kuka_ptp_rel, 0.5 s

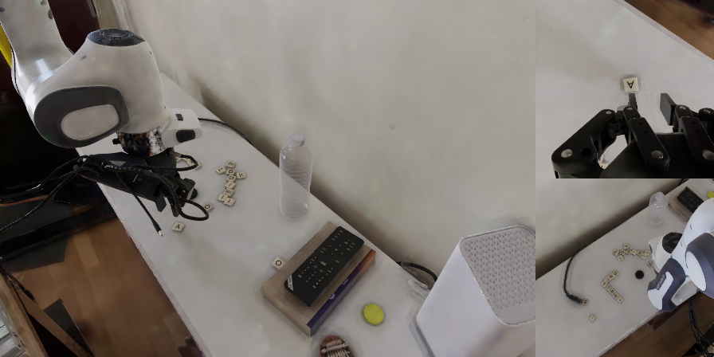R joints -21 32 -1 -150 -11 182 -31, 364 -122 48, -1 1 -100, -37 93 1, 34. Camera 177 -588 575, 51 50 -70, 69 -73 -3

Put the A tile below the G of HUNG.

PTP_REL {A1 -1.12, A2 0.99, A3 -0.73, A4 0.58, A5 -2.13, A6 0.45, A7 -3.08}
GRIP(33.4)
